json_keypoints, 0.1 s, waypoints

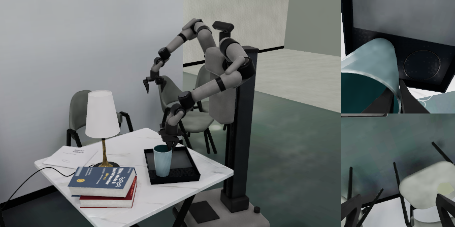R 266 -361 191, 1 -1 -100, 100 -2 1, 89. L 430 350 124, 3 0 -100, -100 4 -3, 6. Camera 942 1685 825, -34 -88 -34, -93 36 0
{"right": {"points": [264.2, -359.8, 310.8, 211.3, -360.1, 190.0, 320.6, -362.2, 191.6]}, "left": {"points": [426.3, 350.0, 244.3, 417.3, 350.1, 123.9, 443.5, 349.1, 124.8]}}

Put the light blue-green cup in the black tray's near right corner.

{"right": {"points": [265.4, -359.5, 311.6, 212.4, -360.1, 190.9, 321.5, -361.9, 192.3]}, "left": {"points": [426.4, 347.5, 252.3, 419.7, 348.1, 132.1, 439.7, 347.3, 132.6]}}
